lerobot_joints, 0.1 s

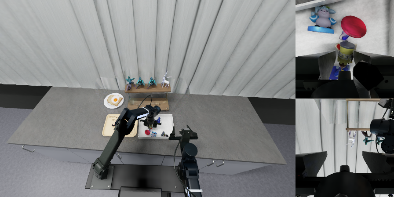R joints 1 4 3 -3 -1 0, 244 -236 276, 100 3 -6, -3 100 -1, 84. L joints -40 141 104 -51 -2 -28, 356 -44 43, -1 0 -100, 19 98 0, 33. Camera -107 -34 987, 63 2 -77, 2 -100 0
{"right_j1.pos": 1.4, "right_j2.pos": 4.3, "right_j3.pos": 2.9, "right_j4.pos": -2.8, "right_j5.pos": -1.3, "right_j6.pos": 0.0, "right_grip.pos": 100, "left_j1.pos": -40.3, "left_j2.pos": 141.2, "left_j3.pos": 104.4, "left_j4.pos": -51.2, "left_j5.pos": -1.8, "left_j6.pos": -28.0, "left_grip.pos": 39}

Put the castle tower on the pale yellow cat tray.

{"right_j1.pos": 1.4, "right_j2.pos": 4.3, "right_j3.pos": 2.9, "right_j4.pos": -2.8, "right_j5.pos": -1.3, "right_j6.pos": 0.0, "right_grip.pos": 100, "left_j1.pos": -39.5, "left_j2.pos": 137.4, "left_j3.pos": 105.0, "left_j4.pos": -55.1, "left_j5.pos": -2.1, "left_j6.pos": -27.3, "left_grip.pos": 0}
